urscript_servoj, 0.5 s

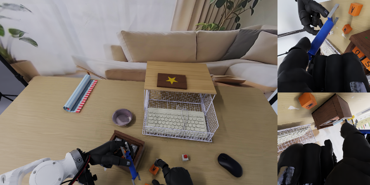R joints -131 -58 69 -110 -60 -8 -37, 269 -86 115, 29 88 -37, -94 18 -30, 39, tips -5 -120 210, 7 -167 204, -20 -127 106, -7 -125 94, 13 -116 90. L joints 83 -29 -36 -119 -20 0 4, 293 11 193, -26 -96 3, 82 -24 -51, 16, tips -11 140 204, 5 159 196, -19 130 106, -5 129 94, 12 123 88. Camera 93 -24 719, 70 1 -72, 1 -100 -1
servoj([-2.2852, -1.0139, 1.2119, -1.9191, -1.0466, -0.1382, -0.6487]) # right
rq_move(153) # right
set_thumb([-0.005, -0.120, 0.210]) # right
set_index([0.007, -0.167, 0.204]) # right
set_middle([-0.020, -0.127, 0.106]) # right
set_ring([-0.007, -0.125, 0.094]) # right
set_little([0.013, -0.116, 0.090]) # right
servoj([1.4483, -0.5054, -0.6333, -2.0838, -0.3569, 0.0019, 0.0628]) # left
rq_move(210) # left
set_thumb([-0.011, 0.140, 0.204]) # left
set_index([0.005, 0.159, 0.196]) # left
set_middle([-0.019, 0.130, 0.106]) # left
set_ring([-0.005, 0.129, 0.094]) # left
set_little([0.012, 0.123, 0.088]) # left

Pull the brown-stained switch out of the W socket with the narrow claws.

servoj([-2.1744, -0.9606, 1.2258, -1.8906, -1.0964, -0.2780, -0.7771]) # right
rq_move(157) # right
set_thumb([-0.006, -0.119, 0.210]) # right
servoj([1.3377, -0.5639, -0.6900, -1.8812, -0.7365, 0.0030, -0.2823]) # left
rq_move(255) # left
set_thumb([-0.012, 0.140, 0.204]) # left
set_index([0.004, 0.160, 0.197]) # left
